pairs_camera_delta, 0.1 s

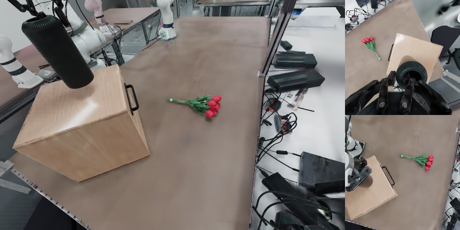R -327 -259 415, 14 64 76, -79 53 -30, 23. Camera 652, -12 -66 -74

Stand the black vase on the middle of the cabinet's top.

position x=-34 y=+30 z=-4 rotation rx=-0.3 ry=-0.1 rz=-0.1 grip=-23
